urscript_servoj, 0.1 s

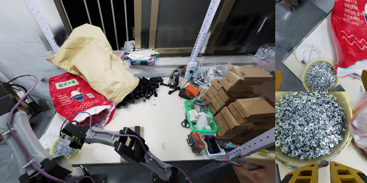R joints 70 134 114 -35 -3 -5, 196 326 90, 15 55 -82, 97 -25 0, 10. L joints 42 81 106 -78 0 0, 236 443 354, 46 41 -79, 67 -74 0, 93. Camera -91 -50 827, 69 -1 -72, -3 -100 -1
servoj([1.2131, 2.3340, 1.9830, -0.6121, -0.0579, -0.0841]) # right
rq_move(229) # right
servoj([0.7321, 1.4055, 1.8515, -1.3569, -0.0014, 0.0021]) # left
rq_move(0) # left

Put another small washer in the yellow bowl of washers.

servoj([1.2593, 2.4094, 2.0873, -0.5400, -0.0157, -0.0126]) # right
rq_move(244) # right
